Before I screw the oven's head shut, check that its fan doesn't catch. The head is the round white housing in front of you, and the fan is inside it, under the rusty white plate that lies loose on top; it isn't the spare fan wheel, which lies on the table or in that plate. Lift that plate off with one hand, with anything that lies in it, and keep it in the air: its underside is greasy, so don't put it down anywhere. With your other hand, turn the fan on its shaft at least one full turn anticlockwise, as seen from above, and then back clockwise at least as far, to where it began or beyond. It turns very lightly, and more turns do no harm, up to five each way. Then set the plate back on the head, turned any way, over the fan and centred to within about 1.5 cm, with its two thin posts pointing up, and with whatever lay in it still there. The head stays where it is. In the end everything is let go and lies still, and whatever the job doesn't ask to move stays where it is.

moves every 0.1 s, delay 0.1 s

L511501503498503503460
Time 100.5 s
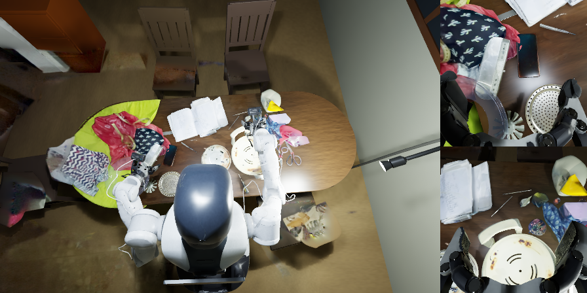C571 R552756381490559580599500513121e578766273 L402784327520560577596503472120e411767206

L523501505495505506460
L534499509494508508460
L538499510494509509460
L537499510495509508460
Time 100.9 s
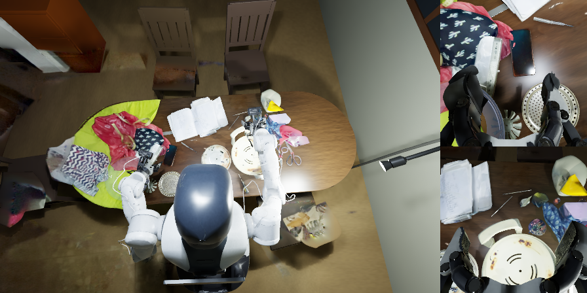C571 R552756381490559580599500513121e578766273 L410785329520568571594509466071e408768211

L537499510495509508469e475500530
L537499510494509509485e470497537
L535500509494509509495
L536500510494509509500
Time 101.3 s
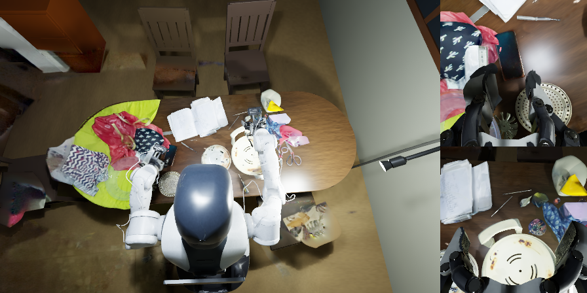C571 R552756381490559580599500513121e578766273 L424786332519577562588515454035e399768224

L537500510494509509500e477491553
L536499510494508508500e454471560
L532501509494509510500
L531501510494509511500
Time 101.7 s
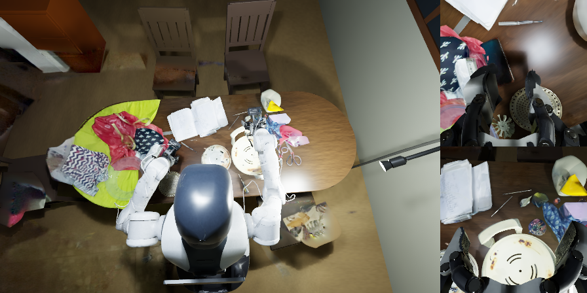C571 R552756381490559580599500513121e578766273 L439787335517584551580519443034e388762245

L531501510494509511500e478446575
L529500512495508511500e493445573
L530499514495508511500
L529498513495508510500
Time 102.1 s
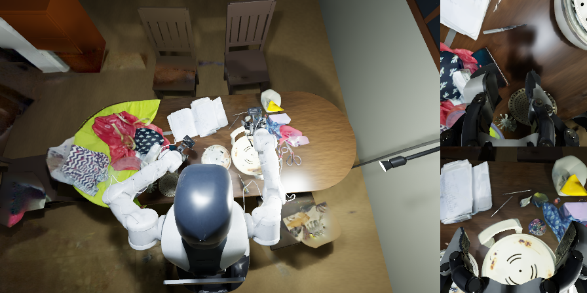C571 R552756381490559580599500513121e578766273 L453788339510592539569522431034e382741275

L532498512495508510500e528459553
L533499512494508510500e535459549
L531498514495508510500
L531499514495508510500
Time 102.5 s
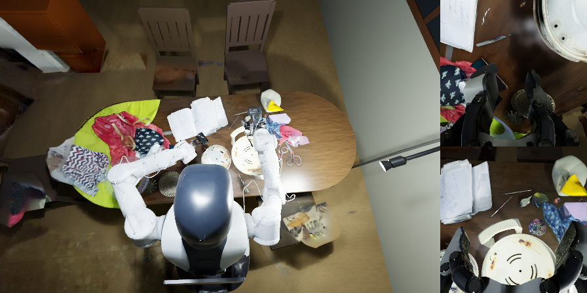C571 R552756381490559580599500513121e578766273 L465788342503595530559522423034e392728293

L533501511494508510500
L532501511495507509500
L531503512495507509500
L531506512494507510500e554479514
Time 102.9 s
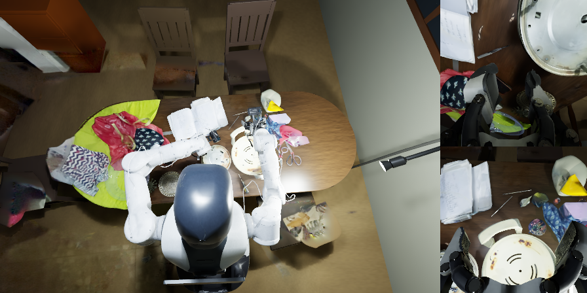C571 R552756381490559580599500513121e578766273 L478789346495598521547521414034e410719304

L528505511495507509500e553482509
L516502509498504506500
L512505507498502504500
L512509505497503504500
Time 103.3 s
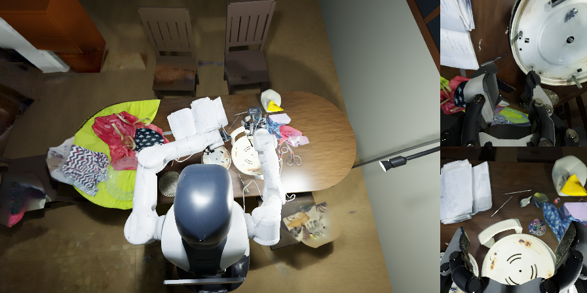C571 R552756381490559580599500513121e578766273 L487791349486598515538519409034e427714308

L512509504497503504500e529490499
L509508503497502504500e526486499
L505503508500502504500
L505504505500502503500
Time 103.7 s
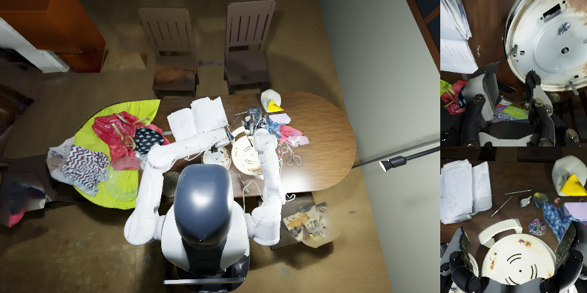C571 R552756381490559580599500513121e578766273 L492794350482598511533516407034e437712308

L505504502
L505504501499501502500e516490497
L504504502498501502500e518488497
L502501507500502503500
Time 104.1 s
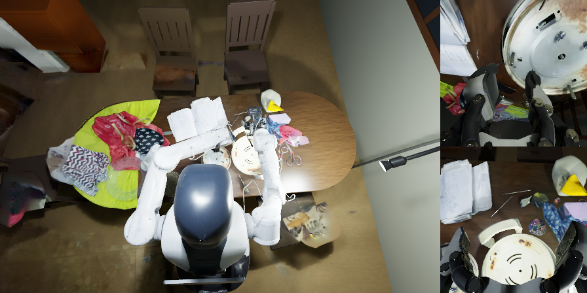C571 R552756381490559580599500513121e578766273 L494796350480598509531515406034e443710307

L501501505
L502501501
Le503496499
hold
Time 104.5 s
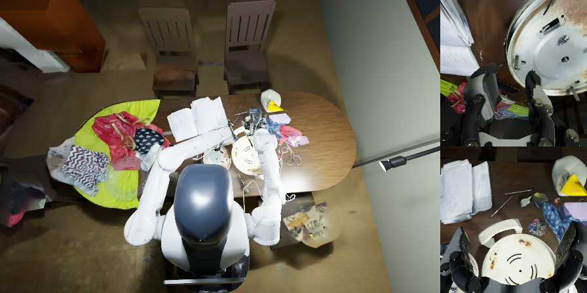C571 R552756381490559580599500513121e578766273 L495797352479597509529515406034e447709306

L499499502
hold
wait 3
L499501502
L499503504
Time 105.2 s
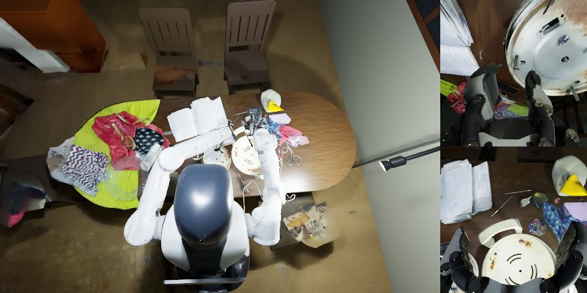C571 R552756381490559580599500513121e578766273 L495797352479597509529515406034e447708306

L499503503
L499504502500501500500
L499505502e505495499
L498506501e506494498
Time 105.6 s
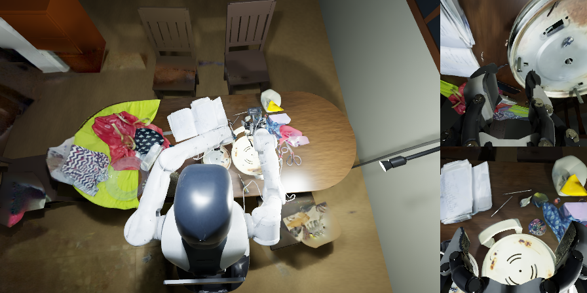C571 R552756381490559580599500513121e578766273 L495798353479597509529515405034e448709306

L496505503
L497506502
L499504500
L499505500
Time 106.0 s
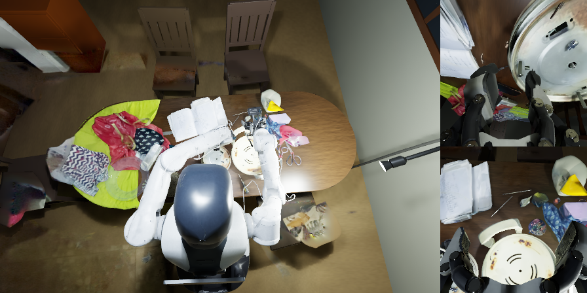C571 R552756381490559580599500513121e578766273 L494800354479597509528515405034e449708306

L499506500
L498507499
L498505499e504498499
L498505500e505497499
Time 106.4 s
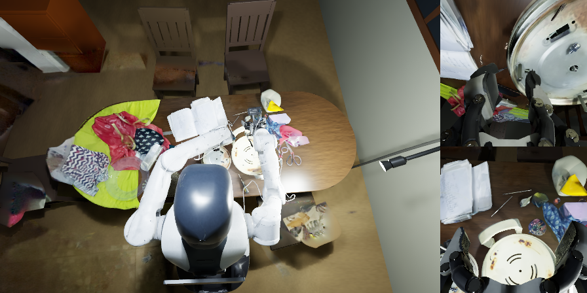C571 R552756381490559580599500513121e578766273 L494802353479597509529515405034e449709306

L498505502
L498505501
L499505500
L499505500
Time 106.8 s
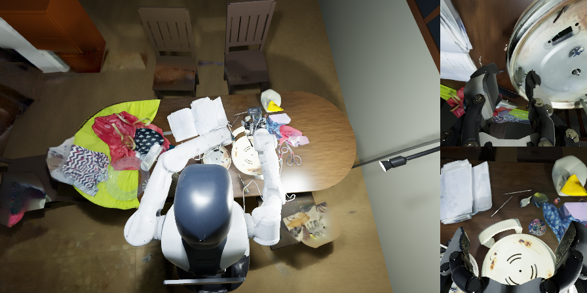C571 R552756381490559580599500513121e578766273 L493804354479597509528515405034e450708305

L499505499
L499504499
L499502500
hold
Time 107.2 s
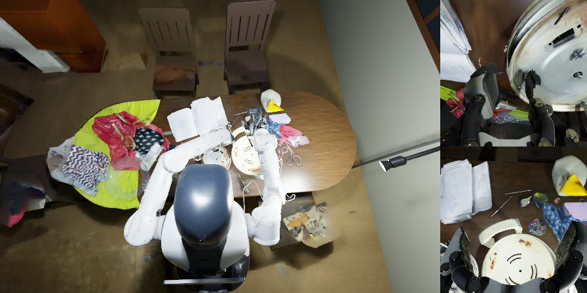C571 R552756381490559580599500513121e578766273 L493805354479597509528515405034e450709305

hold
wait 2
L500501499500501500466
L500501499500501500466
L499500499500500501479
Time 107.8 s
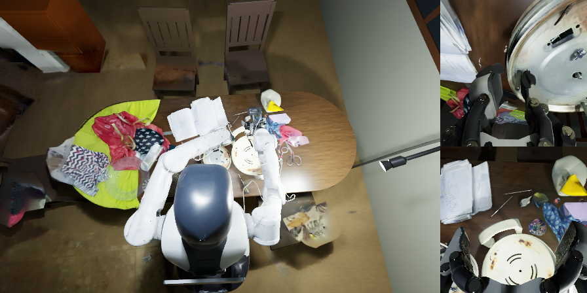C571 R552756381490559580599500513121e578766273 L493805354479597510528515405019e450709305

L499500500500500501485
L499500500500500500485
L500500500500500500485
hold
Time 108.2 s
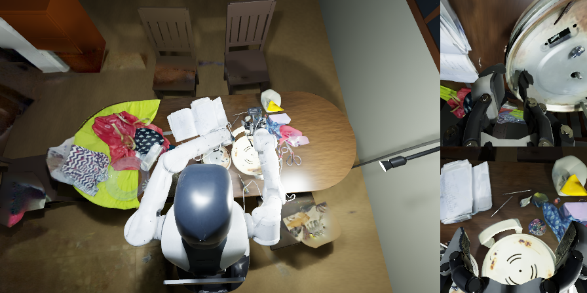C571 R552756381490559580599500513121e578766273 L493805354479597510528516405016e450709305

hold
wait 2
R500500500500500500460 L501496500
R500500500500500500460 L502492500
R491507493501497501460 L503483500
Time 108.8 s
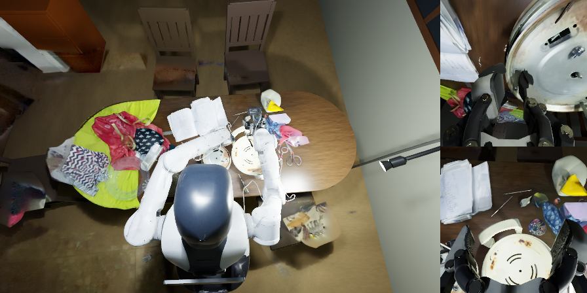C571 R552756381490559580599500513090e579767271 L492804354478597510528516405016e450708305

R483513487501494502460e512504481 L504477499
R477520481501492503460e514505475 L495478502500500498490
R478522480501491502460 L487481503500500497490
R474524478501491503460 L482482504500499496490
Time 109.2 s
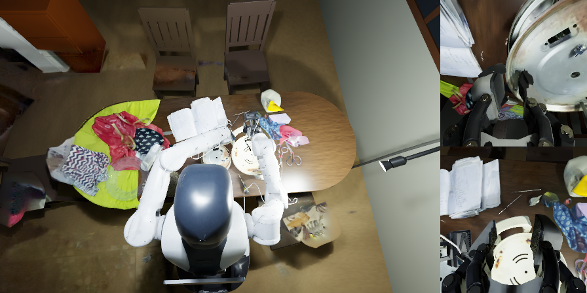C571 R545761376481556580598503521041e581768266 L492798353479597509528515405016e447704306

R485515486500495502466 L490488502
R485515486500495502482 L484492503499500497490
R479516483502492503500e504504478 L475494502499501496490e473482502
R474522478501491504500e504505473 L466492505500500496490e466479502
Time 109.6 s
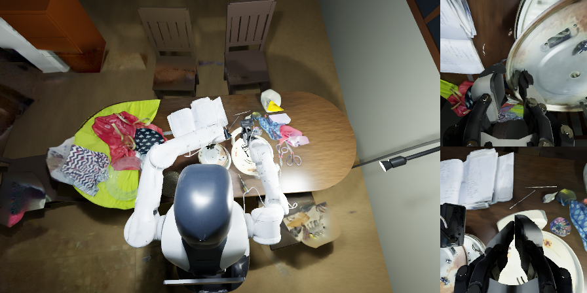C571 R537767370471554579595506531000e582771258 L485794354484598508528513405016e438699308

R485516485500495502500 L477493504
R484515486500494502500 L479495503500500498490
R479517483501492503500 L475495503499500496490
R475522479501492503500 L465493506499499496490
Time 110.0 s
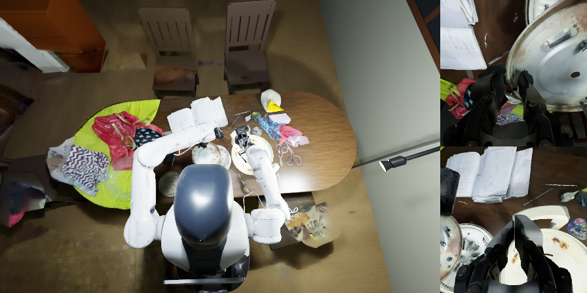C571 R530773364461551577591509540000e583772250 L475792355487599508529511405016e428693308

R484516485500495502500 L478495504
R484516485500494502500 L480496503500500497490
R479517484502492503500 L475495503500501496490
R475523479501491503500 L465493505500500496490
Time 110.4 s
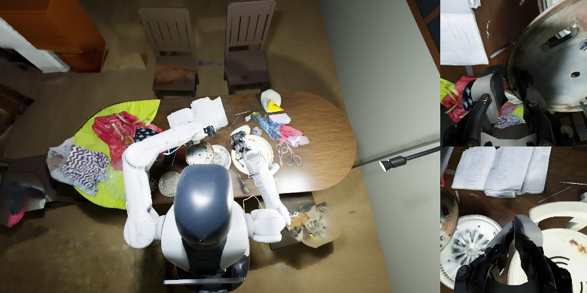C571 R522779357452548574587511549000e583773243 L464790356492599507529509405016e417691306

R485517486500495502500 L479495503
R486518487500495502500 L484496502
R482522485501493503500 L483496502500500497490
R480527481500492503500 L478495504500499497490e476502493
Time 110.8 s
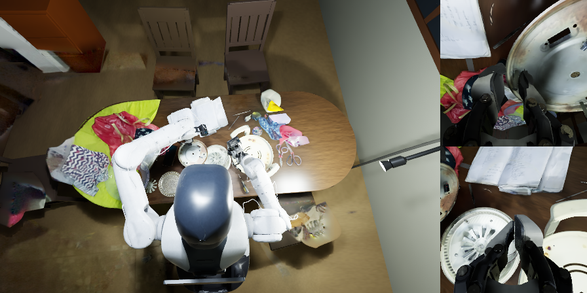C571 R514787350442544569580514559000e583774237 L454789357495600507529508405016e408690304

R487520487500495501500 L485496503e483504495
R490517490500496501500 L494498500
R490515492500495501500 L497499499500501498490
R492516492500496501500 L495498501
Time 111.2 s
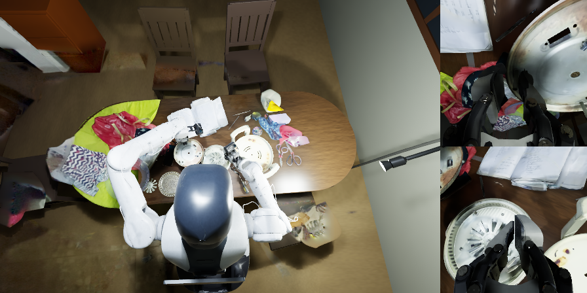C571 R509793346437542565575515564000e583773234 L449788357497600507530507405016e403690302

R494513494501497501500 L496498501
R495512494500497501500 L498498501
R496510495 L499498501
R497507496500498500500 L499498501
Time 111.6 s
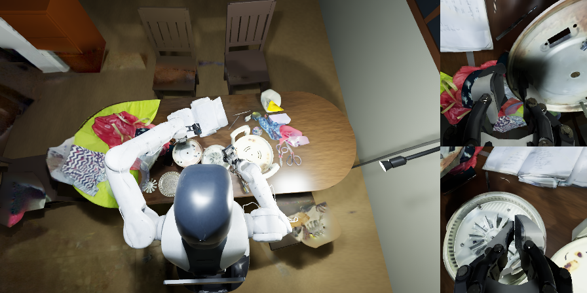C571 R507797344433540562572516567000e583773233 L447788357497600507530507405016e401690301

R496506496 L498498501500500499490
R497507497 L498498501
R497507497500498501500 L499498501
R497506497 L499498501
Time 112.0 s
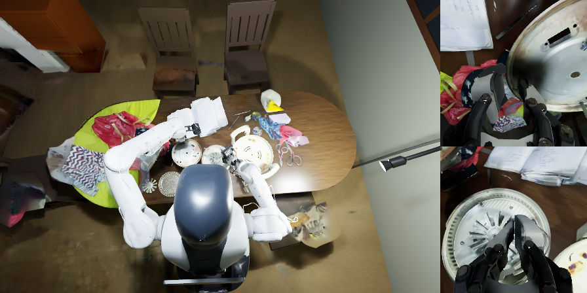C571 R505799342432540561571516569000e583773233 L446788357498600506530507405016e400690301

R498504498
R499501499
hold
hold
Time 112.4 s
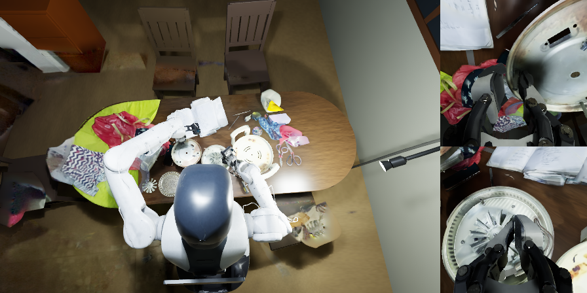C571 R505800342431539560570517570000e583773233 L446788357498600506530507405016e400690301

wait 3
R499504499
R499507498
R498505498
R498505498
R498506499
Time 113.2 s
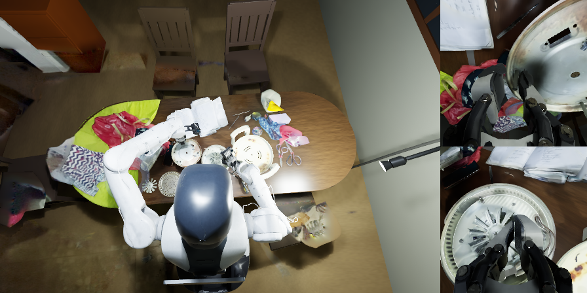C571 R504802341431540560570516570000e582773232 L446787357498600506530507405016e400690301

R499505499
R499504499
R498504500
R498505500
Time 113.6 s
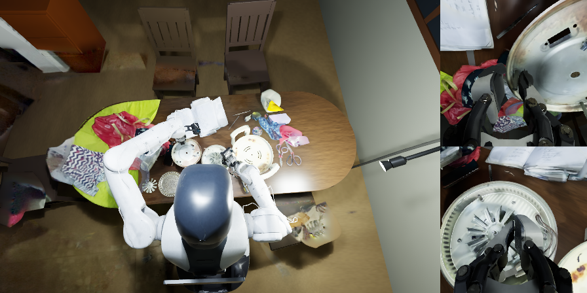C571 R504804341431540560570516570000e582774232 L446787357498600506530507405016e400690301

R498504500
R498504500
R498504500
R498505500
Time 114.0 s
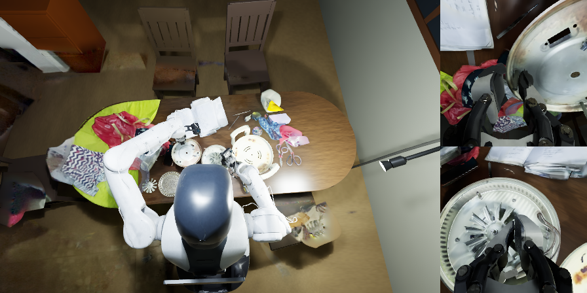C571 R504806341431540560570517569000e582774232 L446787357498600507530507405016e400690301

R498505500
R500500500
R500500500500500500500
R500499500
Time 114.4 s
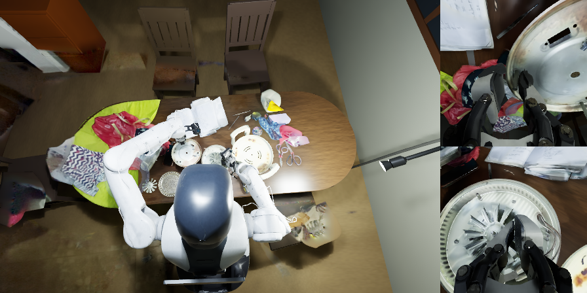C571 R503806342431539561570516570000e581774232 L446787357498600507530507405016e400690301

hold
hold
R493499508
R486498517499499499500
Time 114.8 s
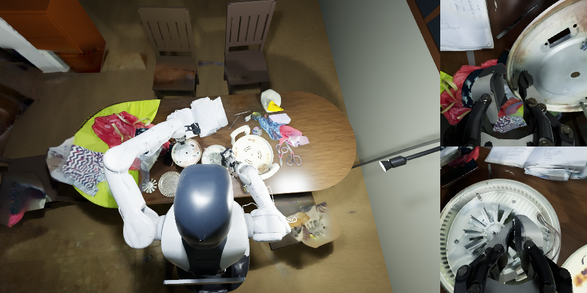C571 R503805342431539561570516569000e581774233 L446787357498600507530507405016e400690301

R478496516
R475495511
R472495500
R473495493
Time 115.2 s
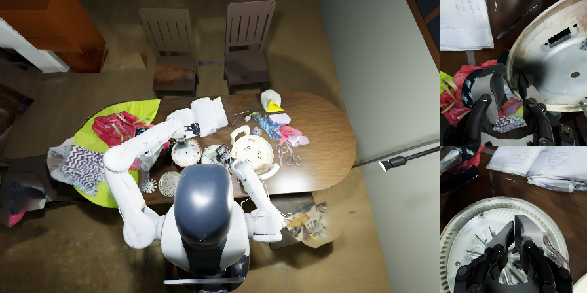C571 R495803347431539560570516570000e576777238 L446787357498600507530507405016e400690301

R477496483
R481498477
R490500472
R496502470
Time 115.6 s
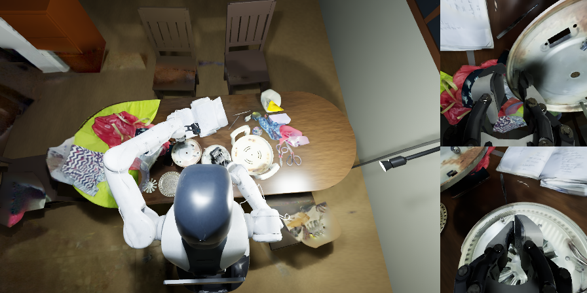C571 R487802339431539560570516570000e574777234 L446787357498600507530507405016e400690301

R507505472
R514506474
R523508482
R526509489
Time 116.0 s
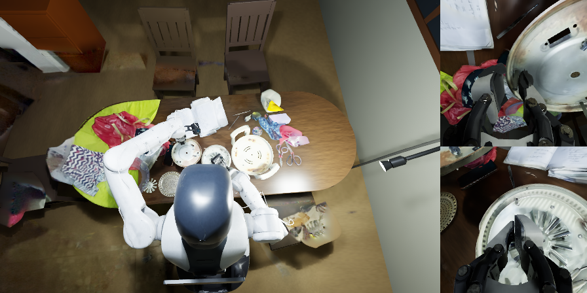C571 R490803330430539560569516570000e578775227 L446787357498600507530507405016e400690301

R528509500
R528509506
R524507516
R520506522
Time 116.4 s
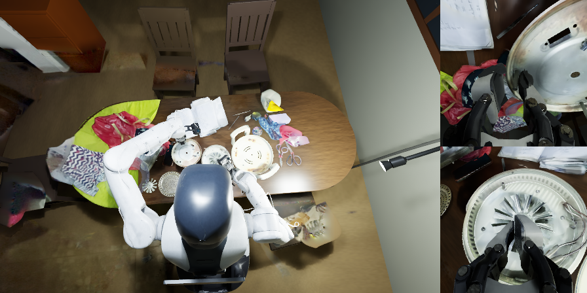C571 R500805331430539560569517570000e583772225 L446787357498600507530507405016e400690301

R511503527
R504502529
R493499527
R485497524
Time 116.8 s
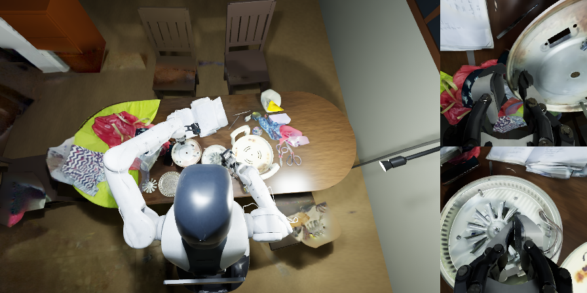C571 R503806341431540560570516570000e582774233 L446787357498600507530507405016e400690301

R478495516
R474494510
R472494500
R472494493
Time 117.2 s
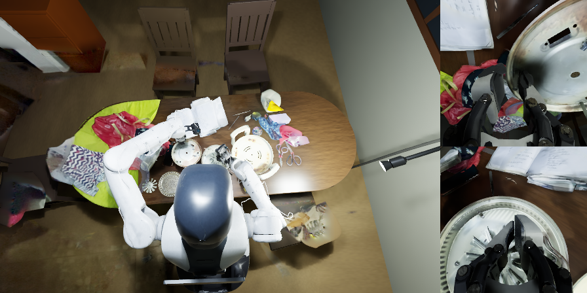C571 R494803347431540560570516570000e576777238 L446787357498600507530507405016e400690301

R477496483
R481497477
R490499472
R496501470
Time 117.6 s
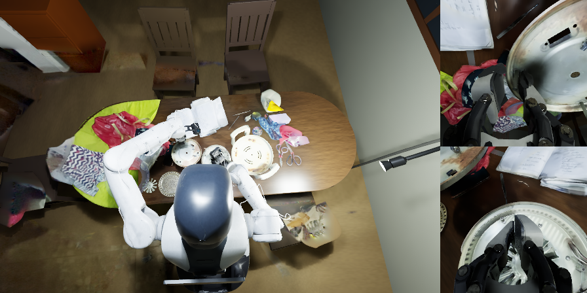C571 R487802340431540560570516570000e574777236 L446787357498600507530507405016e400690301

R500502481
R506503486
R511504486
R512505486
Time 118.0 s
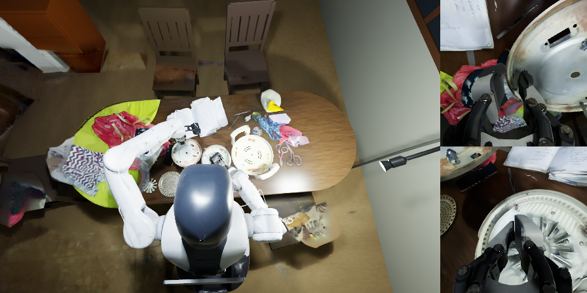C571 R489802332430539560570516570000e577776229 L446787357498600507530507405016e400690301

R507503491
R507503495
R508503497
R509504498
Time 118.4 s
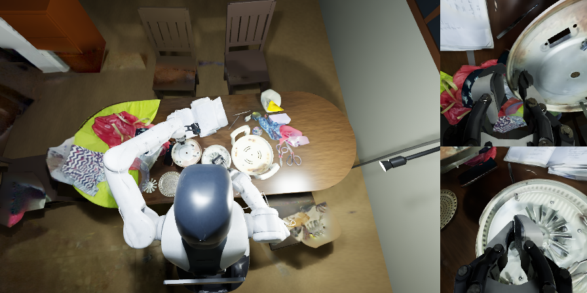C571 R491803330430539560569516570000e579774226 L446787357498600507530507405016e400690301

R509504498
R509503497
R508503497
R507503497
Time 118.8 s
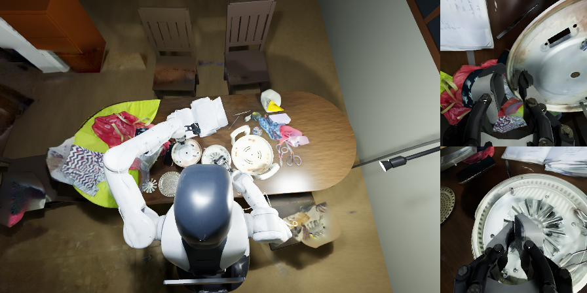C571 R494804329430539560570516570000e581773225 L446787357498600507530507405016e400690301

R504502498
R502502499
hold
hold
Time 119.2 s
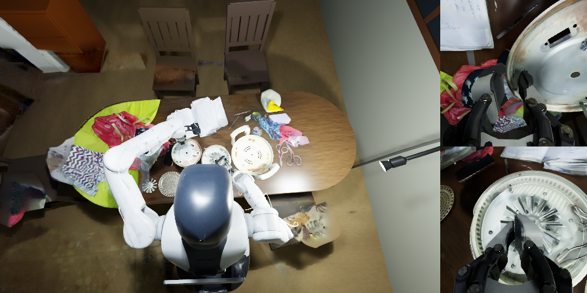C571 R496804329430539560570516570000e583772225 L446787357498600507530507405016e400690301

R511505504
R521509508
R524509517
R520508522
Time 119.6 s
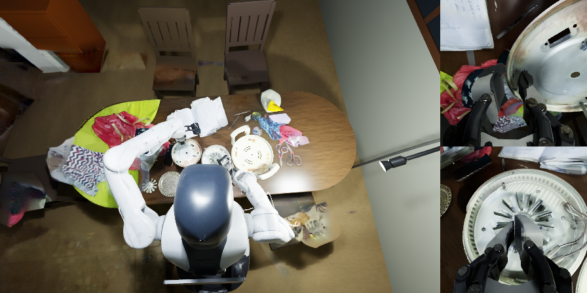C571 R500805331430539560569517570000e584772226 L446787357498600507530507405016e400690301

R511506527
R504504529
R493501526
R485499522
